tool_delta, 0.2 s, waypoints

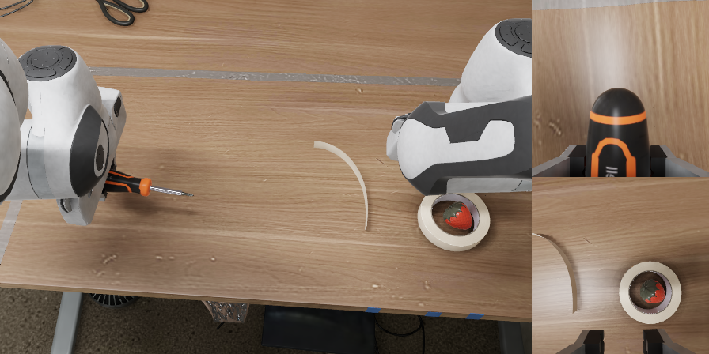R 271 699 418, 0 100 3, 99 0 -13, 27. L -259 769 441, -1 100 1, 15 -1 99, 38. Camera 869, 0 86 50, 100 0 0

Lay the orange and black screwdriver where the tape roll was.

R486504498499497501499 L453492484502499440462
